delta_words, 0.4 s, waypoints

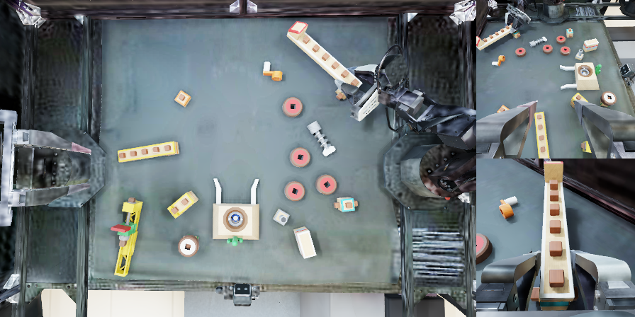R 259 639 228, -62 51 60, 70 -1 72, 31. L -250 394 2, 78 62 -2, -3 0 -100, 43. Camera 700, -2 100 4, 100 2 0

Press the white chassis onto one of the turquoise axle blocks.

R down 4 near 1 tipaway 0 close 30 L right 0 tipaway 0 open 1
